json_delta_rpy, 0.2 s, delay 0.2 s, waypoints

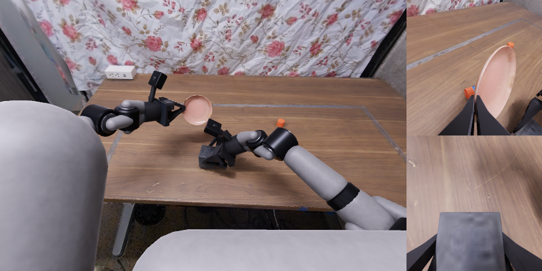R 469 49 44, 14 75 -64, 98 -21 -4, 51. L 567 131 163, 57 -74 -35, -72 -66 22, 2. Base. Camera 63 61 561, 69 0 -72, 0 -100 0

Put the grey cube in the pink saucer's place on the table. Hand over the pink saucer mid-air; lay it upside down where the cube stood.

{"right": {"position": {"x": 6.0, "y": 6.0, "z": -2.0}, "grip": 0.12}, "left": {"position": {"x": 23.9, "y": 12.1, "z": 22.0}, "rotation": {"roll": -2.3, "pitch": -16.7, "yaw": 3.4}, "grip": 0.00}}
